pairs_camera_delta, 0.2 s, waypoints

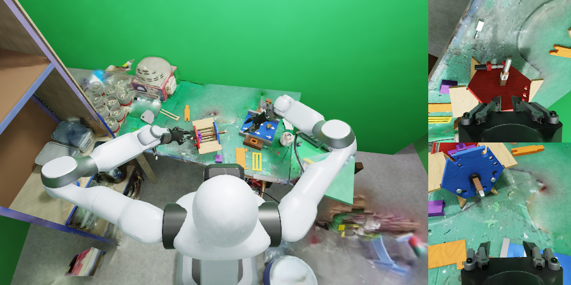R 177 -86 1364, -54 29 79, 18 -88 45, 59. L -125 -39 1266, 51 -6 86, -43 -88 19, 19. Camera 1247, 1 -48 -88

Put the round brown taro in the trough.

R: position x=+31 y=-2 z=+14 rotation rx=+0.2 ry=+0.6 rz=+6.3 grip=+1 | L: position x=+0 y=+0 z=+0 rotation rx=+0.0 ry=+0.1 rz=+0.0 grip=+1
